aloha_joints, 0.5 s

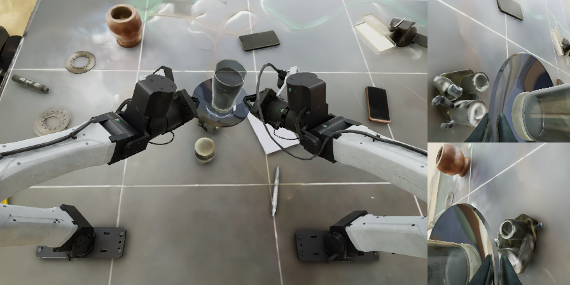R joints 30 77 39 7 -9 54, 329 -86 154, 66 57 -50, 2 -67 -74, 7. L joints -42 77 42 5 -6 -60, 312 53 161, 70 -50 -51, 3 -69 72, 6. Camera -84 25 720, 46 -4 -89, 1 -100 4
[-0.736, 1.349, 0.731, 0.082, -0.102, -1.050, 0.06, 0.530, 1.338, 0.680, 0.129, -0.157, 0.935, 0.07]

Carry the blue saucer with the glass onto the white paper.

[-1.092, 1.834, 1.285, -0.147, -0.696, -1.550, 0.02, 0.001, 1.561, 0.987, -0.310, -0.897, 0.182, 0.02]
